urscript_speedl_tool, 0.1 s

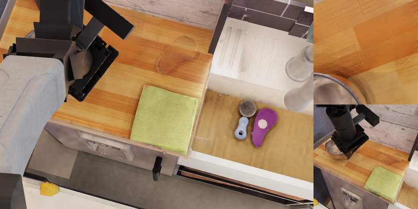R -150 728 232, 4 93 37, 79 19 -58, 42. Camera 769, 0 97 25, 100 0 0

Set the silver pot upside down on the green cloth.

speedl(in_tool([-0.003, 0.004, 0.004, 0.00, 0.00, 0.00]), a=5)
rq_move(110)
